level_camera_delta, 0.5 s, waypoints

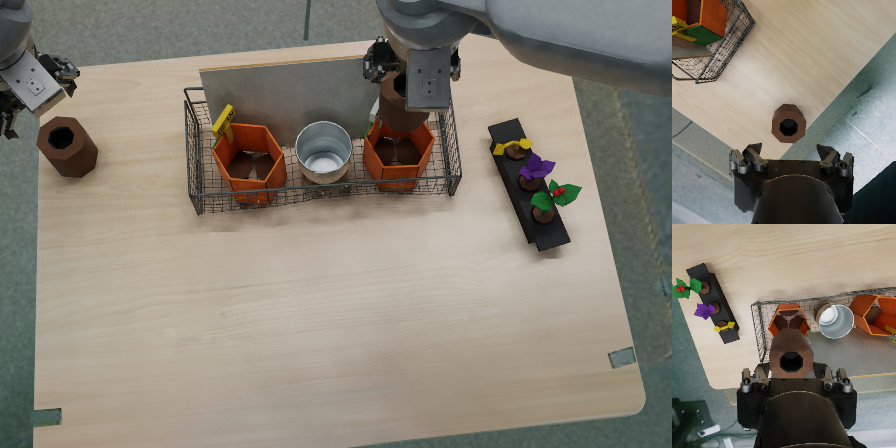R 87 870 487, 0 97 24, -100 0 2, 64. L -380 946 480, -12 99 13, -72 0 -69, 83. Camera 1077, 0 94 33, 100 0 0

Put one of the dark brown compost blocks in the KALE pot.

R499535487500499500476 L502550497500506500501
